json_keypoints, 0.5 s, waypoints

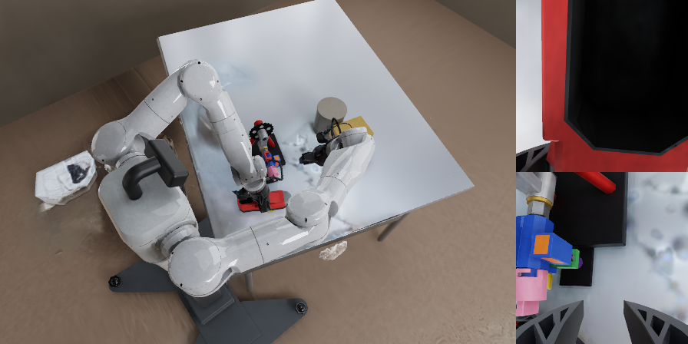R 517 -29 161, -21 53 -82, 89 -24 -38, 29. L 340 -21 37, 20 -10 -97, 39 92 -2, 65. Camera -6 -449 1199, 30 41 -86, 81 -59 0
{"right": {"points": [542.3, -92.4, 259.6, 495.2, -22.9, 170.4, 539.0, -34.5, 151.7]}, "left": {"points": [315.6, -9.1, 153.6, 356.0, 18.2, 35.9, 323.0, -60.4, 37.2]}}

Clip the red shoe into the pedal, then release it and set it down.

{"right": {"points": [542.4, -92.5, 259.5, 494.9, -22.8, 170.6, 539.4, -34.7, 151.5]}, "left": {"points": [316.5, -9.6, 154.3, 361.0, 27.7, 36.5, 319.7, -70.7, 38.1]}}
